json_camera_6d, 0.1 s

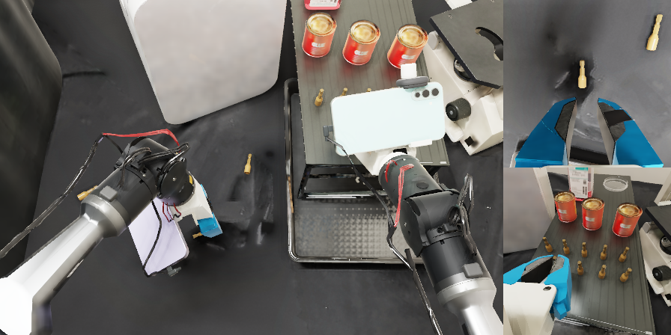R 169 -90 773, -10 -52 85, 99 -8 7, 5. L -78 96 856, 13 30 94, -38 -86 33, 25. Camera 886, 2 -40 -92
{"right": {"position": [0.169, -0.090, 0.773], "rotation": [-0.034, -0.853, -0.521, 0.994, -0.081, 0.068], "gripper": 0.005}, "left": {"position": [-0.078, 0.096, 0.856], "rotation": [-0.915, 0.403, -0.004, -0.383, -0.864, 0.327], "gripper": 0.025}}

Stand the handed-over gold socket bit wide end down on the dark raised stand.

{"right": {"position": [0.168, -0.094, 0.770], "rotation": [-0.048, -0.844, -0.535, 0.994, -0.095, 0.061], "gripper": 0.000}, "left": {"position": [-0.083, 0.105, 0.859], "rotation": [-0.921, 0.389, -0.031, -0.374, -0.858, 0.353], "gripper": 0.026}}
